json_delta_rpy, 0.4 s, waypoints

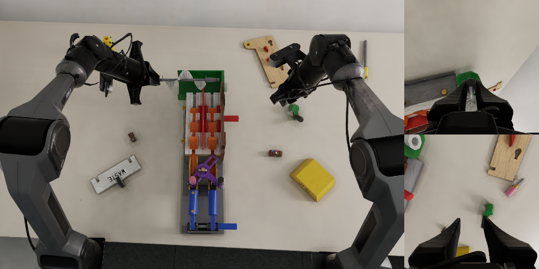R 412 -191 111, 5 10 -99, 55 -84 -6, 37. L 449 172 111, 25 -49 -83, 97 5 26, 13. Camera -3 12 840, 38 3 -93, 5 -100 -1

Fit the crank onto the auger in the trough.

{"right": {"position": {"x": 11.3, "y": -34.5, "z": -15.4}, "rotation": {"roll": -3.0, "pitch": 0.0, "yaw": -16.7}}, "left": {"position": {"x": -0.1, "y": 0.0, "z": -0.1}, "grip": 0.00}}
